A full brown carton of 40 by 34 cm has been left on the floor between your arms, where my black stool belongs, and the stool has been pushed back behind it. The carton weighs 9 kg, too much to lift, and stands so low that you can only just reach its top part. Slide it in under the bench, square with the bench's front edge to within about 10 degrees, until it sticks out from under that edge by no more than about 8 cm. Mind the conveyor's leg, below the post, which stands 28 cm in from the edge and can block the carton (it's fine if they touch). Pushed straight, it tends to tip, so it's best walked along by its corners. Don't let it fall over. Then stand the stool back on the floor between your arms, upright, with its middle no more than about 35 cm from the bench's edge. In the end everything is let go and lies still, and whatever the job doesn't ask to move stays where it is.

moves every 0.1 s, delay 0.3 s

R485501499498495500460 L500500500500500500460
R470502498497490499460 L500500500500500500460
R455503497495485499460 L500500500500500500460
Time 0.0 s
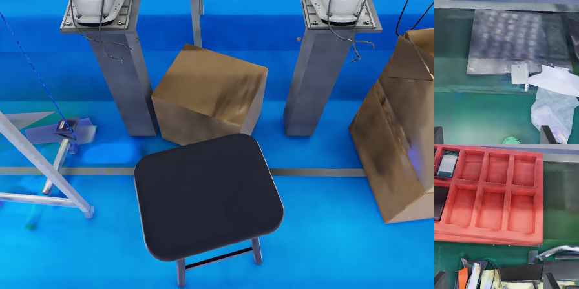C559 R610589590500587549600499503089e599543439 L388589590500588547600498502090e411540441

R459502498496487499460 L500500500500500500460
R457501496495486499460 L500500500500500500460
R456501495494485499460 L500500500500500500460
R450500493494483499460 L500500500500500500460
R459498495495486499463 L500500500500500500466
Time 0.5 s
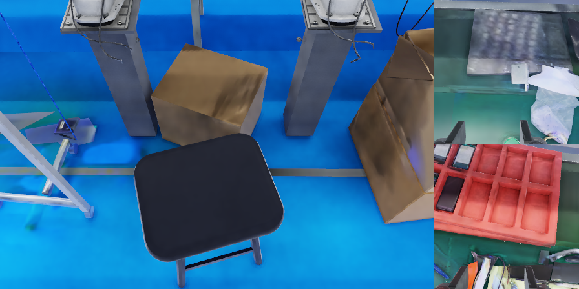C559 R600591590497589546599497513052e603542439 L388589590500588547600498502050e411540441

R458498493495485499472 L500500500500500500476
R457499492494484499482 L500500500500500500487
R451499490493483499492
R460498492494486499500
R459498490495486499500
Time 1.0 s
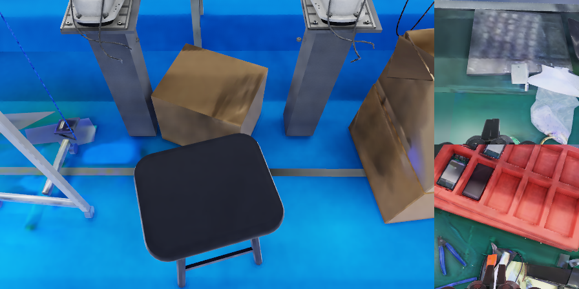C559 R586592588492591541595496530004e609540442 L388589590500588547600498502002e411540441

R458499487495484498500
R454500483494482498500
R463499486495486498500
R463499483495486498500
R461500480495485498500
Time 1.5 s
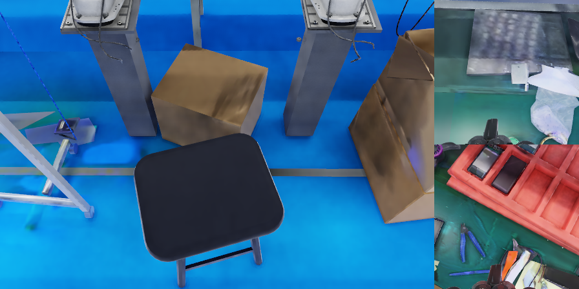C559 R571594584487593534589495546000e614537447 L388589590500588547600498502000e411540441

R456501476495482497500
R466499481496486498500
R466500479496485498500
R465500476495484498500
R461501471495482497500
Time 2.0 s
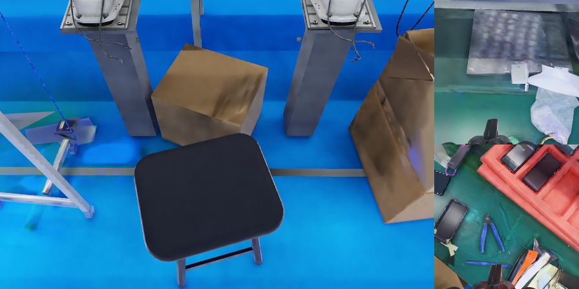C559 R558596578486595527579494561000e619535451 L388589590500588547600498502000e411540441

R459502467495481496500
R459503465495480496500
R461503465495481496500
R463503463495480496500 L509501500499503500500
R464503461495480496500 L517501500498505500500
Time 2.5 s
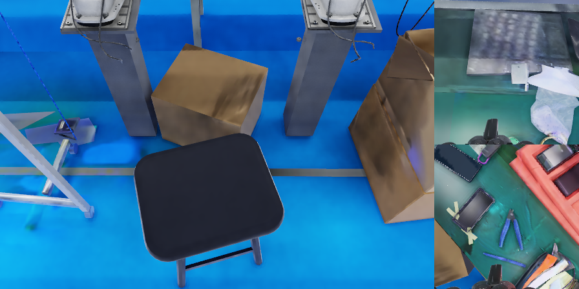C559 R546598569486597520565494575000e622533455 L388589590500588547600498502000e411540441

R467503462495480497500 L523501500498507500500
R470502463495481497500 L536502499496511501500
R473502464495482497500 L547502498495515501500
R475502464494483497500 L555502497495518501500
R481500473495487498500 L543500498496514500500
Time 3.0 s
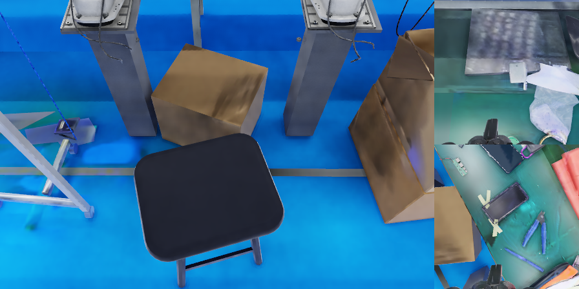C559 R534601556487598513546494589000e626530461 L390590590501589546600500499000e410540441

R483499475496488498500 L543500496495514500500
R485499476496489498500 L545500495495515500500
R484500473496488498500 L551500494494518500500
R487499478496490498500 L543499495495514500500
R488499477496490499500 L544499494494515501500
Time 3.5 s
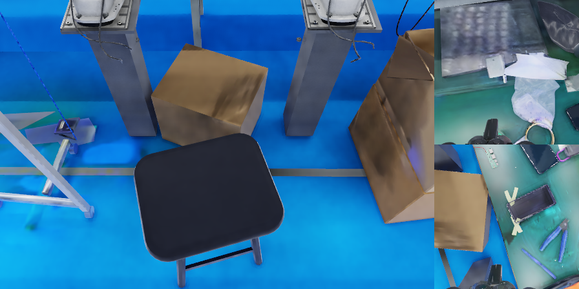C559 R527603546489599507530497595000e627528465 L405592589506591542599502483000e404540441

R488499476495490499500 L546499492494516501500
R487499473495489498500 L552500490493518501500
R489498478496491499500 L542499492494514501500
R487500472495488498500 L542500489495515501500
R486502466494485498500 L543501486495516502500
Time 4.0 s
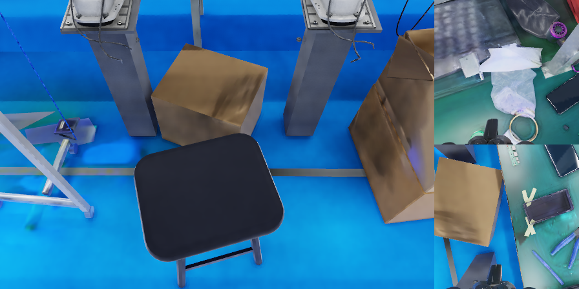C559 R524605539491600503519499598000e627527468 L419593587510593536594503466000e398538443

R485503461494483498500 L546501482494517502500
R485504457493481497500 L549502478494519502500
R487505454493480497500 L549502476494520503500
R488504456493481497500 L546502476494519502500
R490505456493481498500 L546502473494519503500
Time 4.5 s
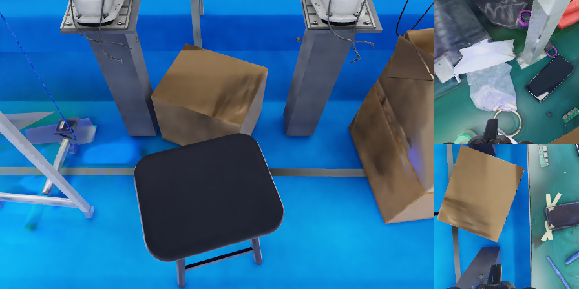C559 R520607529494600497503503600000e628525472 L433594582513594530586504450000e393536446

R491505455493480498500 L545503471494519503500
R493505457494481498500 L543502471495519503500
R495506456494480499500 L542503469495519503500
R496507455494480499500 L541503466495520503500
R498507457493481499500 L538503466495519503500
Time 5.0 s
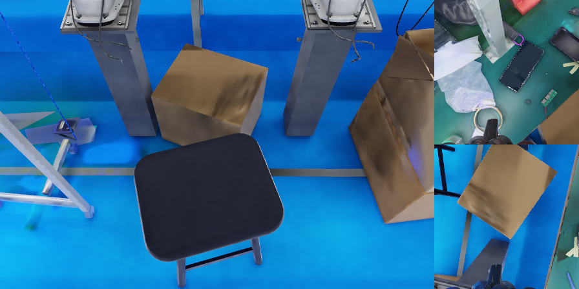C559 R517611515499599490480510598000e627523477 L448597573514596523573505432000e387534449

R500509458493481499500 L538504464495520504500
R502511458493480499500 L537504462495520504500
R503511460494481499500 L535504462495520504500
R505513460494481500500 L534505460495520504500
R506515460494481500500 L533505458495521504500
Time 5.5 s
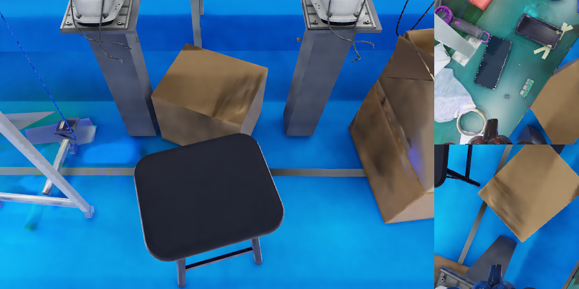C559 R516615500504599484458516589000e627521482 L460599562514598516556506417000e383533452

R506514463494483501500 L530505459495520504500
R505516465495483502500 L528505456495520505500
R505517467495484503500 L527505454496521505500
R504517470495485503500 L524505456496520505500
R505519470495485503500 L523505454496520505500
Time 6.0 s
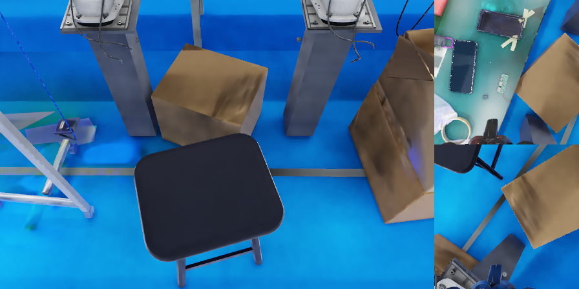C559 R519620487511597480439523576000e626520486 L471602549512599510534506406000e379531456

R505520471495485503500 L520505455496520504500
R505519473496486503500 L518505457496519504500
R503514479497490502500 L513503467496514503500
R502513482497492502500 L511503471497512503500
R501512484498493503500 L509502474497511503500
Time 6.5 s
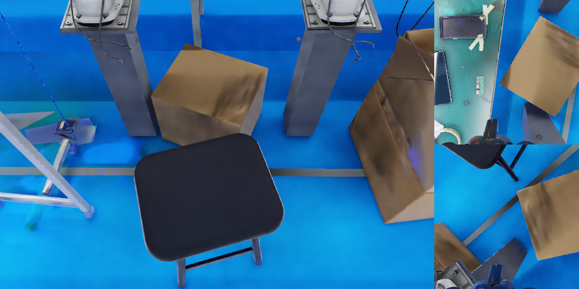C559 R521626477514596477426525562000e625519489 L478605535508600506511505401000e375530460

R501512484498493503500 L508502474497511503500
R501511485498494503500 L507501475497510503500
R501509487498495503500 L506500478497508502500
R500507488498496503500 L506500480497507502500
R500506489498496503500 L506500481497506502500
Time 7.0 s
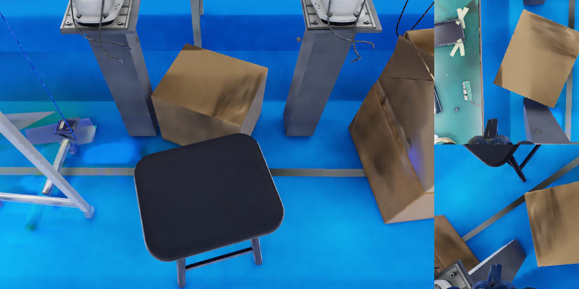C559 R523631472516596478420526554000e623518490 L481607527505600505498505400000e374529462

R500506489498496502500 L505500482497506502500
R500506489498496502500 L505500482497506502500
R499505491498497502500 L505499484497506502500
R498504492498498502500 L504498486497504501500
R498502494498499503500 L503498489497503501500e503499500
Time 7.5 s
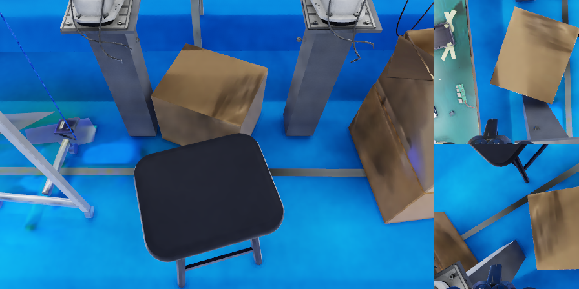C559 R524633469517596478417526550000e622518491 L482608522504600504491504400000e373529463

R498501494499499503500 L503498490497502501500
R498501495 L502497491498502501500
R498500495 L502497493
R499500496 L502497495
R500500498 L502498497
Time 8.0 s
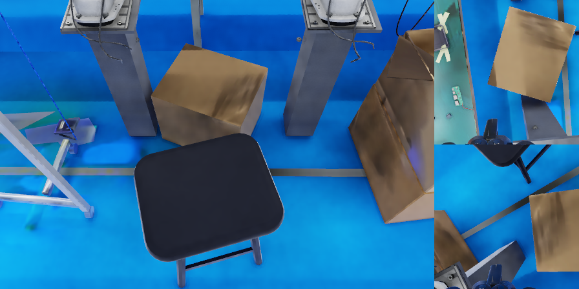C559 R524634468517596478416526548000e621517491 L482608520503600503489503401000e373529464

hold
hold
hold
hold
hold
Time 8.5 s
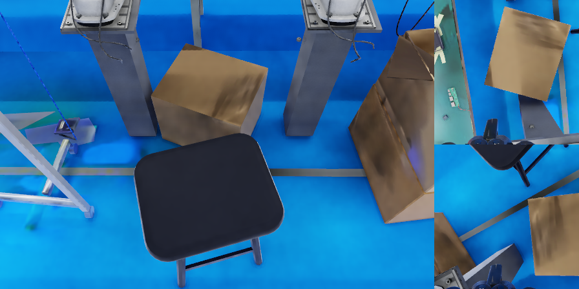C559 R524635467516596477416525547000e621517491 L483608518503600501487502401000e374528464

hold
hold
hold
hold
R499507497500495501500 L500514495500505500500
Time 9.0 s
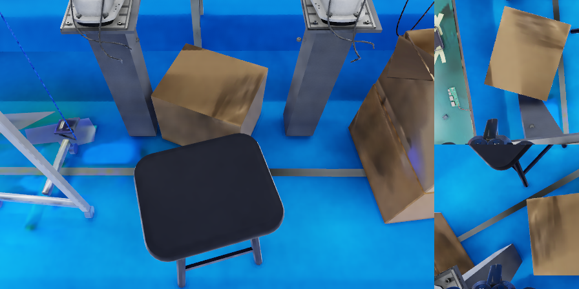C559 R524634467515596477415524547000e622518491 L483608519502600501487502401000e374528464

R499515494500490502500 L501527489499509500500
R498522491501486504500 L502541484499513500500
R499520492501489503500 L503537487499511499500
R498521491501488502500 L504540485499512498500
R497522491501486503500 L505542484499513497500
R496525490501484503500 L505547481499515497500
R497520492501487502500 L503537485500511498500
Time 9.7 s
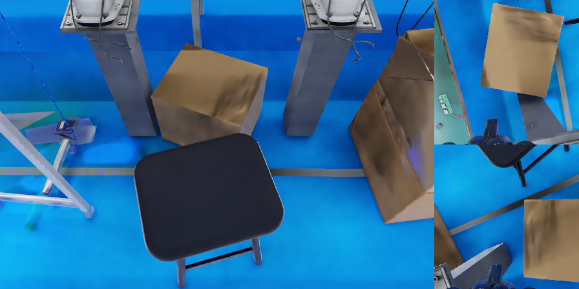C559 R524639465513597480409520538000e620517491 L483616515501600499477499403000e375527465

R498521492501487502500 L503539485500512498500
R497522492501485502500 L504540484499513498500
R497524491502483503500 L504545481499515498500
R497526490502481503500 L503549479499516498500
R498527490503480503500 L503551478499516498500
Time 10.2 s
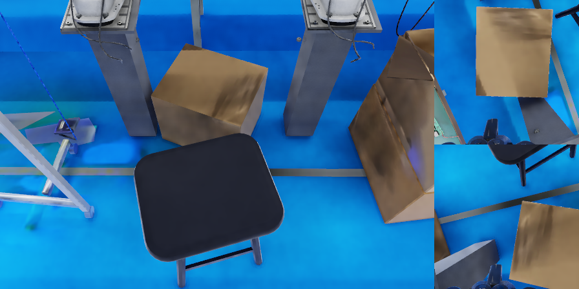C559 R524646463511598484404515522000e615516492 L484629509501600497462498407000e377524470

R498526491503481503500 L503548479499515498500
R497526491503480502500 L502548478498515498500
R497526491503479502500 L502549477498516498500
R497524491503481502500 L502544478498515499500
R497524490503480502500 L501545477499515499500
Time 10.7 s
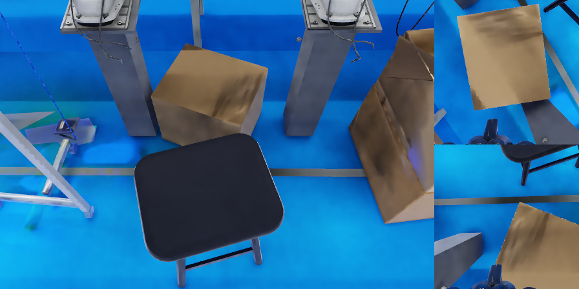C559 R523654459509599488400509501000e607514491 L485644503502600495446497416000e384519476

R498525489504478502500 L501546476499515499500e552490526
R498521490503481501500 L501540478499513498500
R498522488503479501500 L499542477498514499500
R497523487503477501500 L499543477498514499500
R497519489502482501500 L499535482499511499500
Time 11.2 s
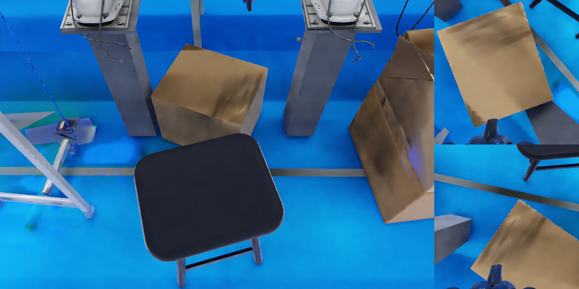C559 R523661457506600494403505478000e598514490 L486659495501600493431496427000e398515485

R497520487502480500500 L499536479499512499500
R496520487502478500500 L500537478499514499500
R495522487503474500500 L501538475499515499500
R495523486503473500500 L501539473498514499500
R495524486502473499500 L500537472498511499500
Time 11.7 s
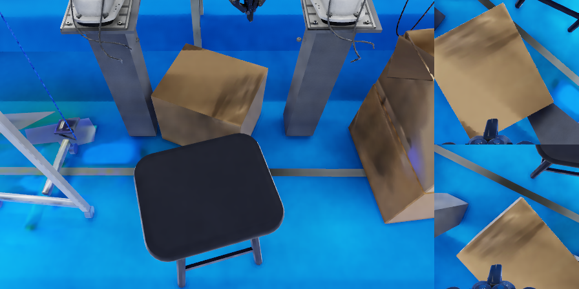C559 R524667454504600500411504455000e589514490 L486671488500600491421494439000e415514493

R495525486502474498500 L499535472498510499500
R495526486502474498500 L497533471499509499500
R494527487502475498500 L496530471500508499500
R493530488501475497500 L495528472501508499500
R493532488501475497500 L495527474501508498500
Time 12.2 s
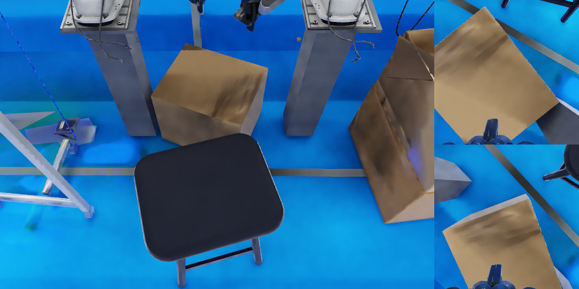C559 R524674451501600507433506426000e578516490 L486683481499600491412495454000e434519502

R494536487501475496500 L496528476502508497500
R494540487502475496500 L496529478502508497500
R493544488502474496500 L496532479503508497500
R492548488502474496500 L497534479503509496500
R491553489502474496500 L498537480504509495500
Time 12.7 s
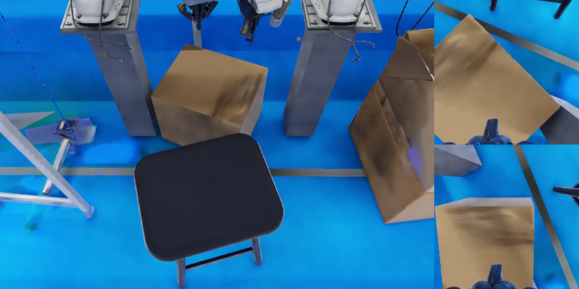C559 R524683448499599510462509408000e564520490 L484692472498600492407495463000e446525497

R490556490501474496500 L498540481504510495500
R489560490501473495500 L499543482505510495500
R489562491501473495500 L500546483505510495500
R489550494501480496500 L501535488504508495500
R489551494501480497500 L502536490503509495500
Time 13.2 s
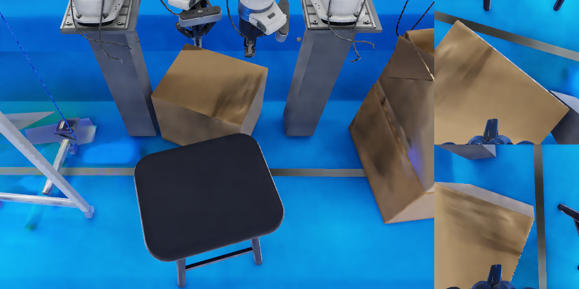C559 R523696445499599513495512401000e548530486 L483704465500600495403499474000e456535484

R489553494501479497500 L503537491504510494500
R489546496501482498500e470543489 L504531494503509494500
R490551496502481497500 L504535492504511494500
R489555497502480497500 L504538490504512494500
R489550500503481498500 L505534491504511494500
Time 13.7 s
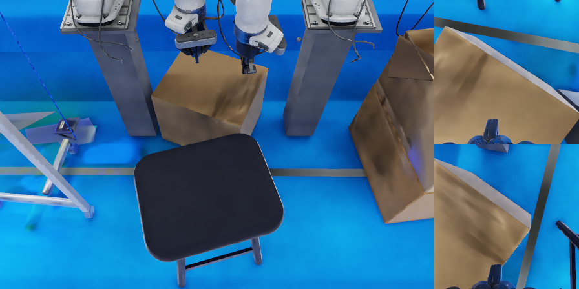C559 R522711442500599513522513403000e535544481 L482717460502600499401502483000e462548470

R488555500503480498500 L505537490504512494500
R488558500503479498500 L505540490504513493500
R488554501503481499500 L506537492504512493500
R489557501503480498500 L506540492504512493500
R489560501503479498500 L506542491505513493500
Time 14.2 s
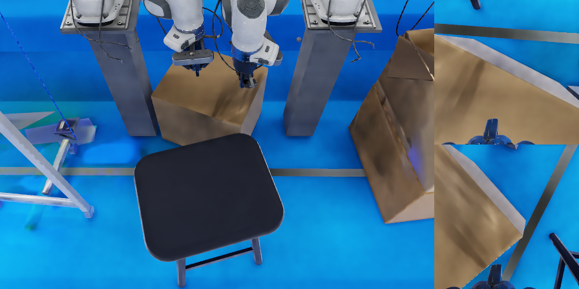C559 R521725439501599513544511411000e528557478 L482730457505600502400505494000e465561459

R489556502503481498500 L507539491504513493500e481547461
R489559502503480499500 L508541490505514493500
R489562502504479499500 L508543489504515493500
R489559502504480499500 L508540488504513493500
R489561502504480498500 L507543487503514493500
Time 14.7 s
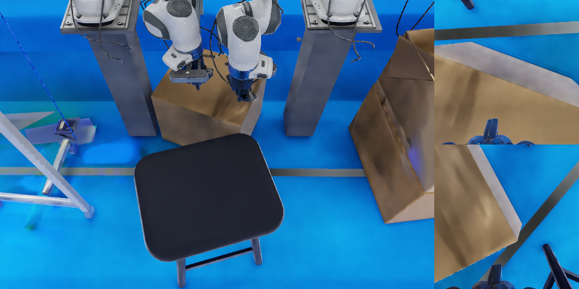C559 R519740436502599514563510423000e523571474 L482744454509599506401509507000e463577449

R490562502503480498500 L508543487503514493500
R490560503503481498500 L509541488503513493500
R493549505503486499500 L509530491503510494500
R494544506503488499500 L509526492503509494500
R494539507503489500500 L509521493502508495500
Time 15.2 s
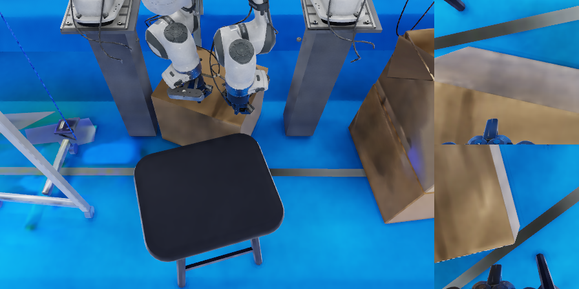C559 R517755434501599516580508440000e521587471 L482760450513599509403511522000e457593440

R494536507504489500500 L508518493502508495500
R495534508504490500500 L507516495503507495500
R497530509504492500500 L507512496503507496500
R498527509503494500500 L506510496503506496500e484515491
R499525510503495500500 L506508496503506497500
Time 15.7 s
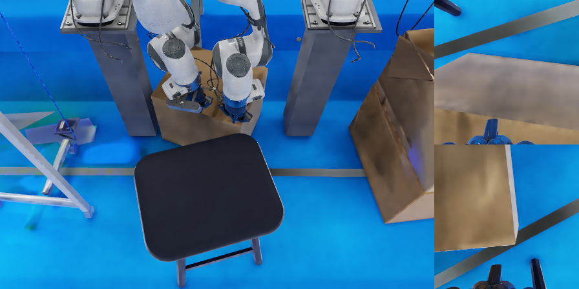C559 R515766432501599516587507451000e521598471 L483770447517598509406514530000e452604437

R499524510504495500500 L504507497502506497500
R499524510504495499500 L502507496502506498500
R500524510504495499500 L501507496502506498500
R501521510503496499500 L501505496502505498500
R502518511503497500500 L501502497502504498500
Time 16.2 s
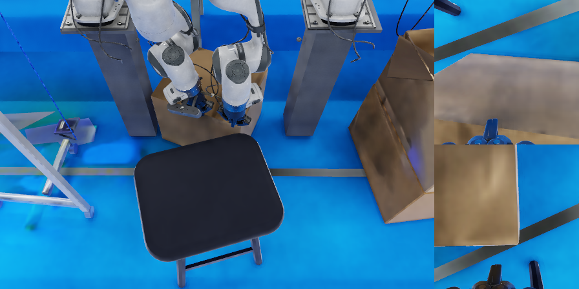C559 R514770431500599516590507457000e521603470 L485774447520598510407515534000e449609436

R502516511503498500500 L501499497502504498500
R502514511503499500500 L502497498501503498500
R502513511503499500500 L502496499501503498500
R502513511503499500500 L502496499501503498500
R502512510503499500500 L502496499501503498500
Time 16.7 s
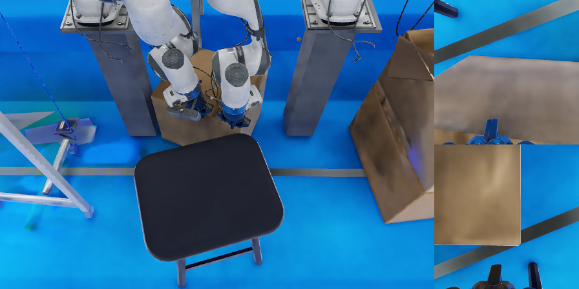C559 R514773431500599516591506460000e521605470 L485777446520597510408515536000e448612436

R501509508 L502497500501502498500
R499505505 L501497501
R498501503 L500498502
R497499501 L499499503
R498498500 L500499502
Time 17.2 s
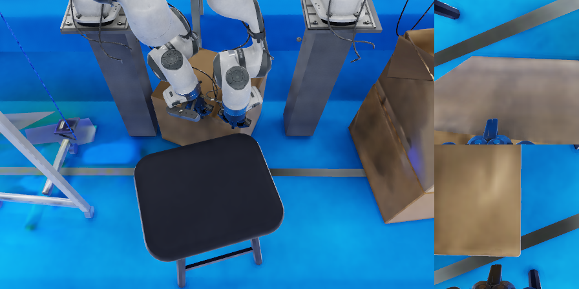C559 R515776433501598519592507461000e522608470 L485776445521597511409516539000e447612435

R499498500
R500498500
R501498501
R500498501
R500498501
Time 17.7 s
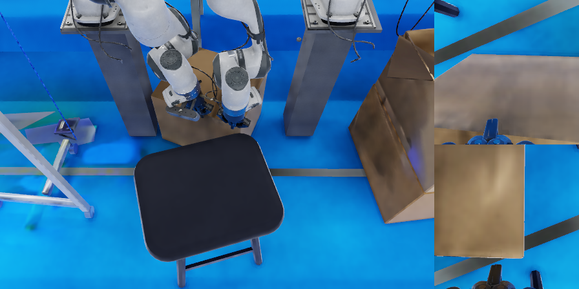C559 R514777433500598519592507461000e522609470 L485776446522597511409516539000e446612434

R500498501
R500498501
R500498500
R498498495 L496500494
R496498489 L494500488
R498513488 L497515487
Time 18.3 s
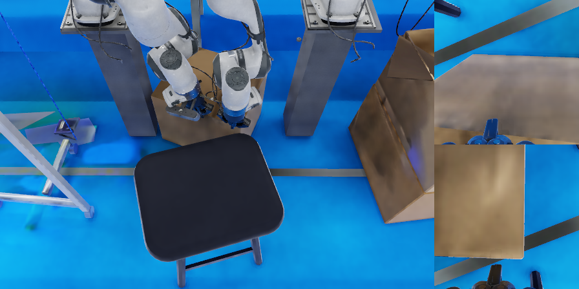C559 R514777434500598519592507461000e522609470 L485776446522597511409517539000e446612434

R501528488 L501529486
R505535491 L503536490
R509547494 L506546495
R511554496 L509553498
R508549497 L510548498
R505538498 L510535500
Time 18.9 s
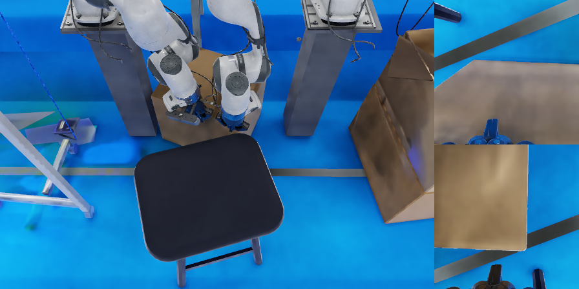C559 R513780431499598520592509462000e524612469 L485780443522597510409517539000e445616435

R503525498 L509523501
R503515503e507513497 L510513506
R505509508e504505497 L511508511
R506507509 L511506513
R507505509 L510505513
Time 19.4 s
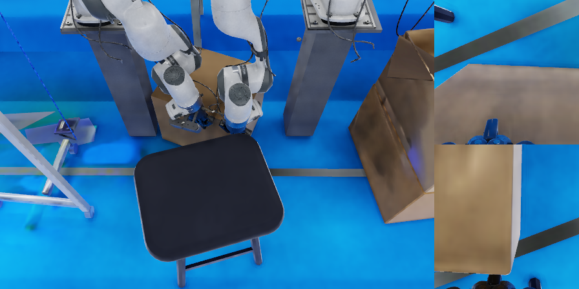C559 R516792432500598520592508462000e527624469 L486791443523597510410517539000e443627438

R509503510 L508505511
R511502513 L508504513
R513501517 L509503517
R514500521 L511502521
R516499524 L512501524
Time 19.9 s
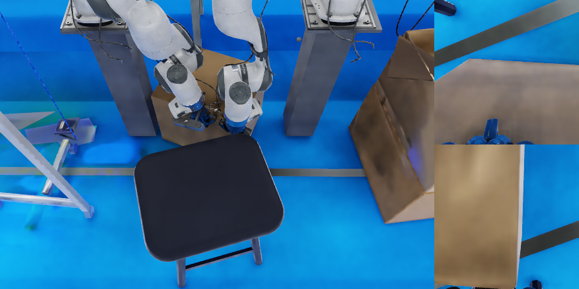C559 R515793434499598519592508463000e528624468 L488792445523597510409517537000e445628440

R517498528e498491496 L513500528
R519497532502501498500e498489495 L515499532502502501500
R521496536503501498500 L516498536503501501500
R523495540504502498500 L518496540504501501500
R524494544505502497500 L520495545505500500500
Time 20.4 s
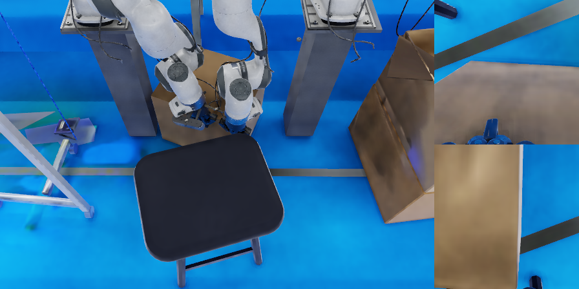C559 R515793434498599515592508462000e528624467 L489792445522597508409518537000e447628441

R525490546506502497500 L520490547505500500500
R526487547507502496500 L521484549506500500500
R531483551507502496500 L525480552507500500500
R535481554507502496500 L528476555508500501500
R538479555507502496500 L531473556508500501500e530474514
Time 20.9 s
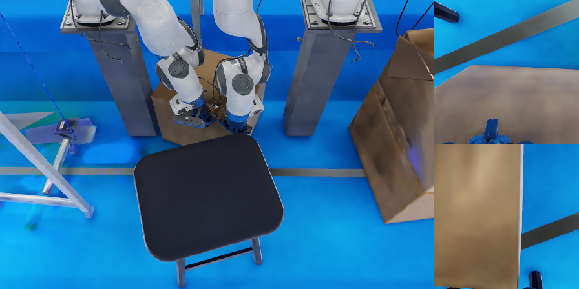C559 R516791434497599512592508462000e528621465 L489792445522597505409519538000e450627443

R539478556508502496500 L531471556508500501500
R540478555508502496500 L531470556508499501500
R500500500500500500500 L500500500500500500500
R500500500 L500500500
R503500501 L500502501
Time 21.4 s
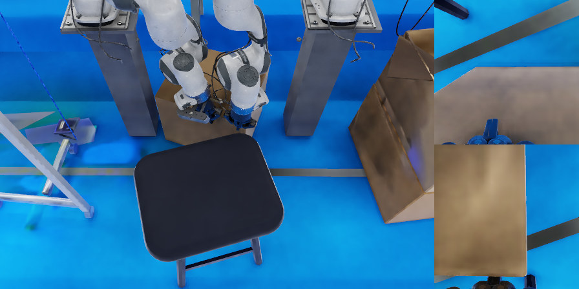C559 R519785437496599512593508463000e528615462 L494787447523597503410520538000e454624445

R503500500 L500502501
R503501501 L500502501
R504501501 L500502501
R504501501 L500502501
R504501501 L500502501
R502501493 L496502491
R499501486 L493502481
R503510485503499496500 L493509481502498500500
R507518486506499493500 L494516484503497500500
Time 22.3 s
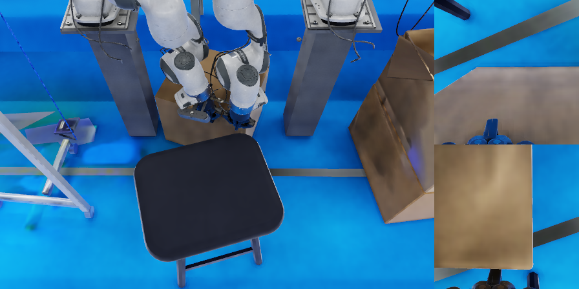C559 R518785437496599512593509463000e528614462 L494787447523597503410520538000e454623445

R512526491507499490500 L497521492504496500500
R516532495507499489500 L501523500505495500500
R513528500504500491500 L505518505504497500500
R508522502501501495500 L507513506503498499500
R505516507499501497500 L509507509
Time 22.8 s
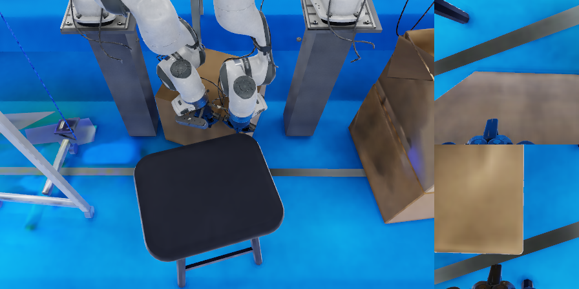C559 R520787434501598521594506466000e528617463 L492789443523597506408519535000e450625442

R504510511 L510505513
R504507511 L509504513
R504506511 L509503512
R505504512 L509503510
R507504516 L509502513
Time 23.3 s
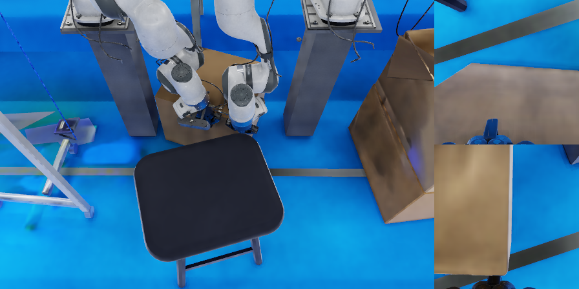C559 R524792436507597524594502467000e528622466 L493792446523597509407519532000e448628442

R509503519 L511501517
R510502523 L512500520
R512500527 L514499524
R513499530 L515498528
R515498535503502500500 L517496532
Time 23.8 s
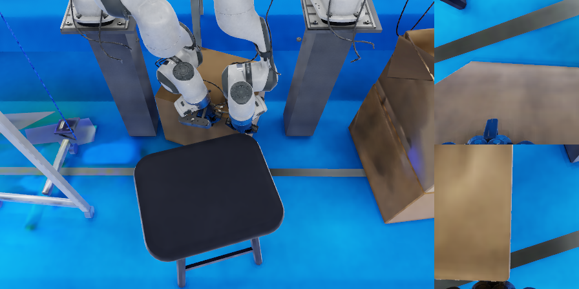C559 R524792436506597522594501467000e528622467 L494793447523597509408519533000e450629444

R517497539504502499500 L518495536
R519495543505502499500e492489508 L520494541
R521494548506501499500 L522492545503501500500
R523492550506502498500 L524489548504501500500
R524490552507502497500 L525487550505500500500
